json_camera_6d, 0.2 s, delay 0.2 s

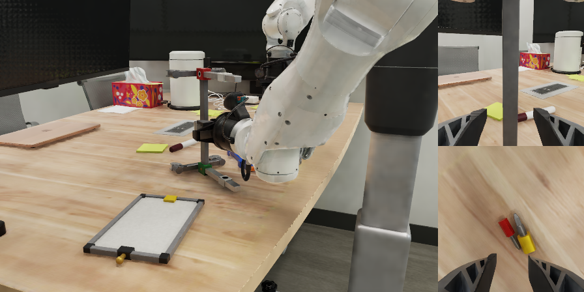R 172 -108 1086, -1 96 27, -88 13 -47, 26. L -29 -49 806, -50 -23 84, 87 -14 48, 39. Camera 294, 0 -96 -27
{"right": {"position": [0.172, -0.108, 1.086], "rotation": [0.484, 0.243, -0.841, -0.875, 0.128, -0.466], "gripper": 0.026}, "left": {"position": [-0.029, -0.049, 0.806], "rotation": [-0.006, -0.963, -0.271, 0.868, -0.139, 0.477], "gripper": 0.039}}

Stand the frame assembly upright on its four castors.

{"right": {"position": [0.172, -0.108, 1.085], "rotation": [0.482, 0.242, -0.842, -0.876, 0.127, -0.465], "gripper": 0.026}, "left": {"position": [-0.031, -0.050, 0.810], "rotation": [-0.007, -0.963, -0.270, 0.869, -0.139, 0.475], "gripper": 0.040}}
